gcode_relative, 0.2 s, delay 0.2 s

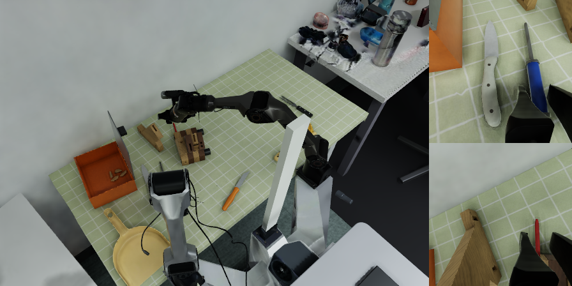R 506 -27 79, 53 -1 -85, -37 -90 -22, 30. L 285 161 19, 68 -25 -69, -35 -94 0, 32. Camera -321 443 1147, 47 -39 -79, -64 -77 0

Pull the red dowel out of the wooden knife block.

T1 G91 G1 X0.2 Y0.1 Z-0.8 A0.1 B0.1 C0.1 S30.0
T2 G91 G1 X0.0 Y0.0 Z0.0 A0.0 B0.0 C0.0 S31.7
